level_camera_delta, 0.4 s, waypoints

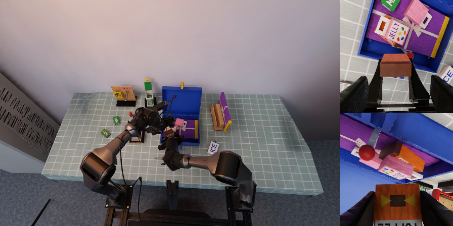R -12 948 410, -2 61 79, -92 31 -26, 44. L -40 860 413, 29 94 19, 90 -34 26, 63. Camera 1053, -2 86 50, 100 2 0

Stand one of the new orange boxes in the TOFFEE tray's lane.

R503502500500500497495 L507528504499499500501
